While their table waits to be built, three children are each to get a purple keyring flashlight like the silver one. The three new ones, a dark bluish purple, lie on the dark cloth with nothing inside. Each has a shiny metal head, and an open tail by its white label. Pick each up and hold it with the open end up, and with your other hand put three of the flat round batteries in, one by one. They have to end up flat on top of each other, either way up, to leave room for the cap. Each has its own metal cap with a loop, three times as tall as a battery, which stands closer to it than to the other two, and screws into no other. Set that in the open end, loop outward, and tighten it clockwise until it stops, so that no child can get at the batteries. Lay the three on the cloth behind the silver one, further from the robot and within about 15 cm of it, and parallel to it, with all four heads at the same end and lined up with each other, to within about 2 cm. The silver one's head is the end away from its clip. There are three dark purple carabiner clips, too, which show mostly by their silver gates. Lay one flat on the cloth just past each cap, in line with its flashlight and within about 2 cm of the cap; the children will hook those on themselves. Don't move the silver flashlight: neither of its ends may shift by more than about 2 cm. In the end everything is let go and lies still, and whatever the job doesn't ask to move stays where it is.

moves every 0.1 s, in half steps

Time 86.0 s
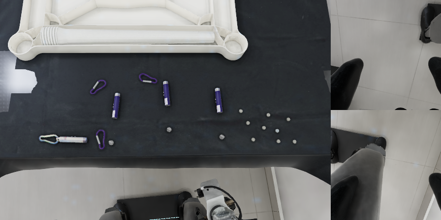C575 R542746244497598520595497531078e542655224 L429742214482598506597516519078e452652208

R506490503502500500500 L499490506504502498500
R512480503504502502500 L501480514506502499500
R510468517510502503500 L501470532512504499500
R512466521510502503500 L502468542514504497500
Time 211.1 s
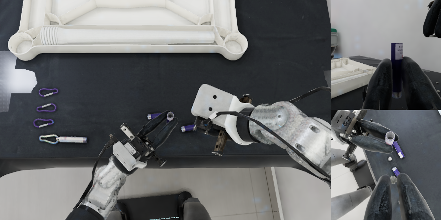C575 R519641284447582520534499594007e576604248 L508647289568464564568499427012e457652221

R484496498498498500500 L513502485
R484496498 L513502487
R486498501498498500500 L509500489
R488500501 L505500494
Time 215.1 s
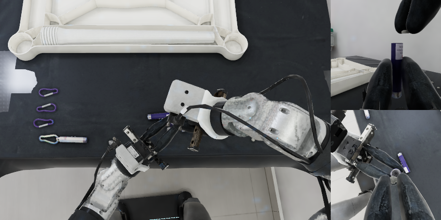C575 R509640285445582516529501596007e570604256 L509647287570464562566499425012e458652221

R496504504
R496506504
R498504504
R498506504
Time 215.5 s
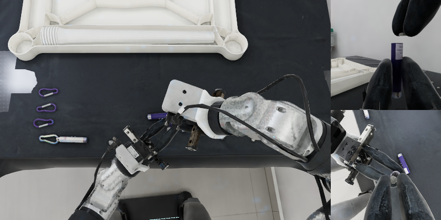C575 R508641285445582516529501596007e569605256 L509647287570464562566499425012e458652221

R498504504
R496504504
R496504504
R496506504
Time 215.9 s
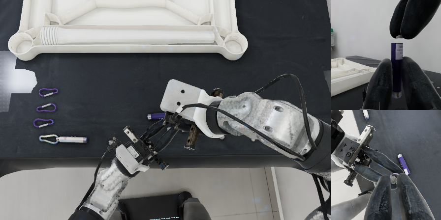C575 R508642285445582516529501596007e569605257 L509647287570464562566499425012e458652221

R498506504
R498504504
R498502504
R498502504
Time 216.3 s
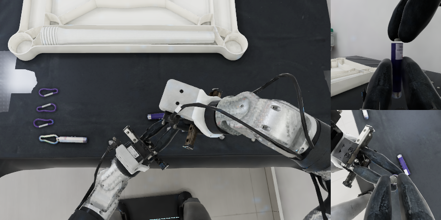C575 R507643286445582516530501596007e569605257 L509647287570464562566499425012e458652221

hold
hold
hold
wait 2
R500500500500500500507
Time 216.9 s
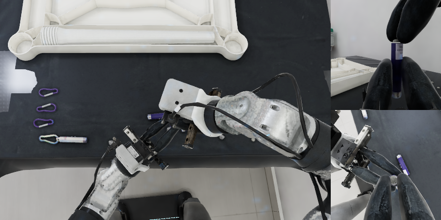C575 R507643286445582516530501595008e568606257 L509647287570464562566499425012e458652221

R500500500500500500507
R500500500500500500505
hold
hold
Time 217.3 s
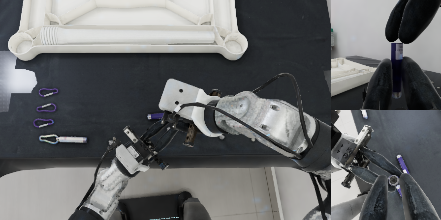C575 R507643286445582516530501595013e569605257 L509647287570464562566499425012e458652221

hold
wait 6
R510494497
R521490492
R529488491
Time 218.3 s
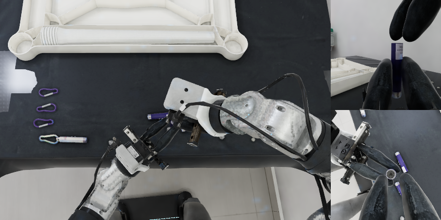C575 R510642286446582517531501595013e570605256 L509647287570464562566499425012e458652221

R529486489
R519488492
R520496496500502500500
R522506498500504500500
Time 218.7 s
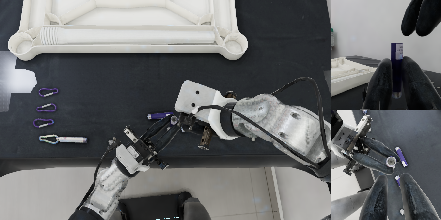C575 R514641285446582517532501595013e573603252 L509647287570464562566499425012e458652221

R532510501500508500500
R530510501502508502500
R528508503502508502500
R528508503502508502500
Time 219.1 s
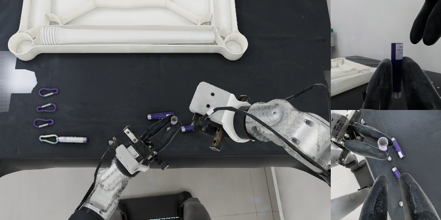C575 R519643285447583519536501593013e576603248 L509647287570464562566499425012e458652221

R528508503502506500500
R528512503502508500505
R526514504502508500505
R526516504502510500500
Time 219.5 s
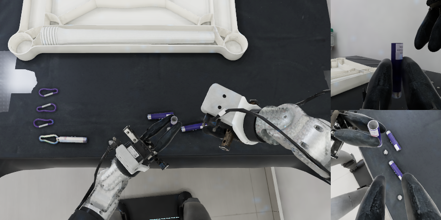C575 R524646285448582522541501591018e579602244 L509647287570464562566499425012e458652221

R527514507502512500500
R529516507502512500500
R527518507500510502500
R528520505500510500500
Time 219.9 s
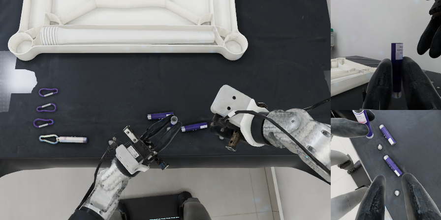C575 R529649286449582526546501589018e580601241 L509647287570464562566499425012e458652221

R529518507500512500500
R529518507500512500500
R529520507500512500500
R530522505500512500500
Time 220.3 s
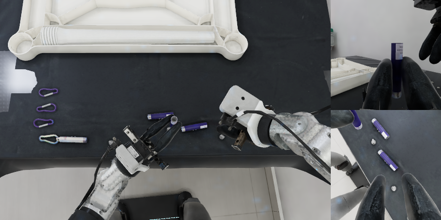C575 R533653287450582529552501586018e581601239 L509647287570464562566499425012e458652221

R531522507500512498500
R531522507500512498500
R531522507500512498500
R534524505500512498500
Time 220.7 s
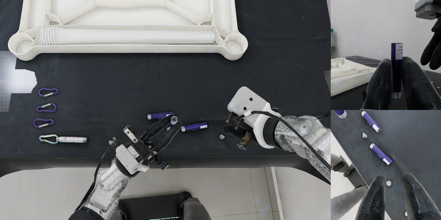C575 R537656288452582532557501582018e581601237 L509647287570464562566499425012e458652221

R530522505500510498500
R530522505500510498500
R530522505500510500500
R532524505500512500500
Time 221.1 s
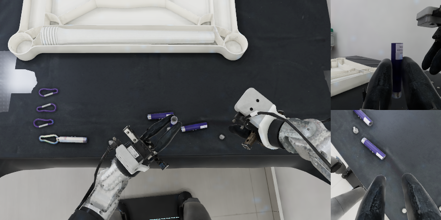C575 R541660289454582534561502579018e582601237 L509647287570464562566499425012e458652221

R532526505500512498500
R532526505500512498500
R532526503500510498500
R530526503500510498500
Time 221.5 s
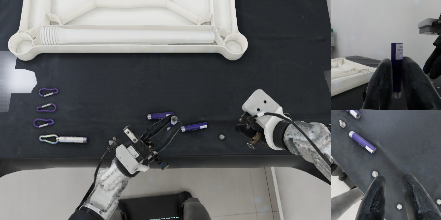C575 R546664290456582538566501575018e582602236 L509647287570464562566499425012e458652221

R528524503500510498500
R526526502498510500500
R528528503498510500500
R526528502498510498500
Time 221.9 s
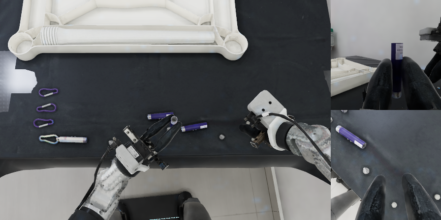C575 R549668291458582540570501571018e582604236 L509647287570464562566499425012e458652221

R526526502498508498500
R524524500498508498500
R524522500498508498500
R522520500498508498500
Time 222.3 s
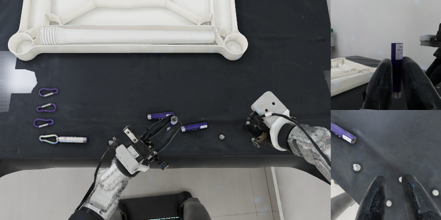C575 R552672292460582541572501569018e582606237 L509647287570464562566499425012e458652221

R520520500500506498500
R520518498500506498500
R518514498
R512514499
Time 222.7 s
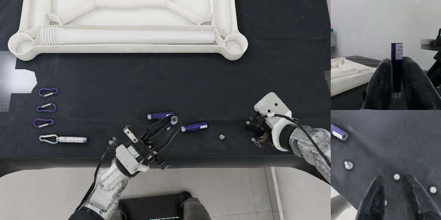C575 R554674292461581543575500567018e582608237 L509647287570464562566499425012e458652221

R508516499498504500500
R506516497
R508514497
R508514499
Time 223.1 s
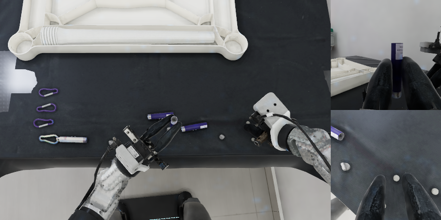C575 R554676293461581544575501566018e582609237 L509647287570464562566499425012e458652221

R506514497
R506512497
R506510497
R506510497
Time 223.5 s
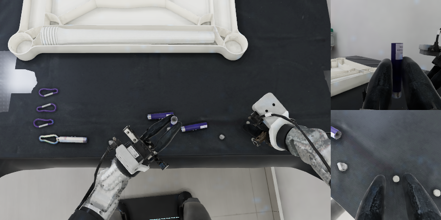C575 R554678293461581543575501566018e582611238 L509647287570464562566499425012e458652221

R506508497
R506508497
R506508497
R506508499
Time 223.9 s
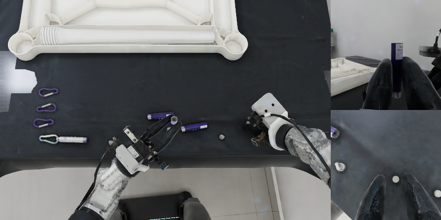C575 R554679293461581543575501566018e581611238 L509647287570464562566499425012e458652221

R506508499
R506510497
R504508498
R504506498
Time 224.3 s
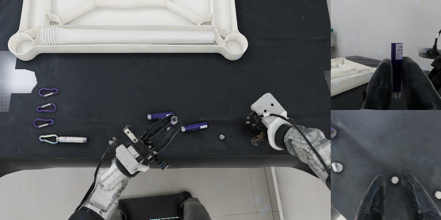C575 R554680294462581544576501566018e581612238 L509647287570464562566499425012e458652221

R504508496
R506506497
R504504496
R506502497
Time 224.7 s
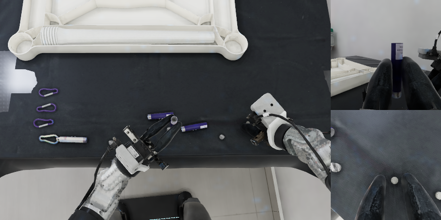C575 R555680294462581544576501565018e581613238 L509647287570464562566499425012e458652221

R504502496
R504502496
R504502496
R504502496
R504502498
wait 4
R502504498
R506510499498502498500
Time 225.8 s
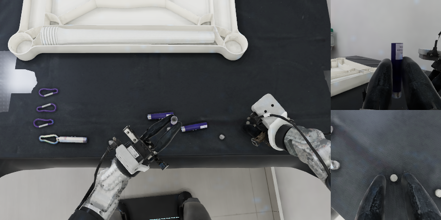C575 R555681293462582543576500565018e581613238 L509647287570464562566499425012e458652221

R504512498
R500512500
R498506500
R498504500
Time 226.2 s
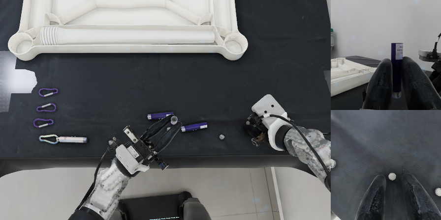C575 R556682294463582543576500565018e581613238 L509647287570464562566499425012e458652221

R498504498
R498504498
R498504498500500502488
R498504498500500502489
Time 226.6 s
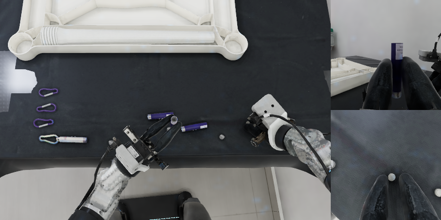C575 R556682294463582544576500565010e581614238 L509647287570464562566499425012e458652221

R498504498500500500494
R498504496
R498504496
R500504498
R502504498
R502504496
R500498496
R500492498
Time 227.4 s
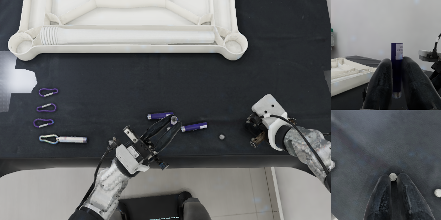C575 R556682294463582544576500565007e581613238 L509647287570464562566499425012e458652221

R502480498
R502468498
R500458504
R493462511
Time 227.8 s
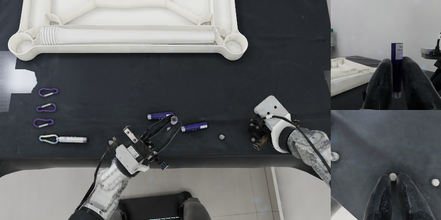C575 R557680292465584542576500565007e582611238 L509647287570464562566499425012e458652221

R493472513506500505500
R495480514506500505500
R497482514506500503500
R497482514506500503500
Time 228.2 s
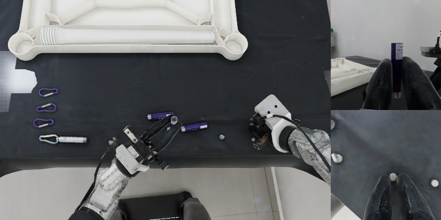C575 R557679292465584542576500565007e582610237 L509647287570464562566499425012e458652221

R497482514506500503500
R495486512
R495490508
R498496504
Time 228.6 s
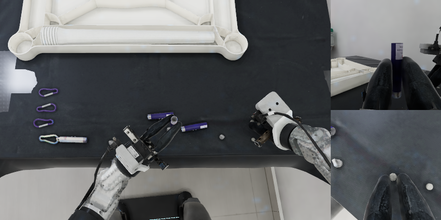C575 R557677293464583543576500565007e582609237 L509647287570464562566499425012e458652221

hold
hold
hold
hold
R492492499500496500500
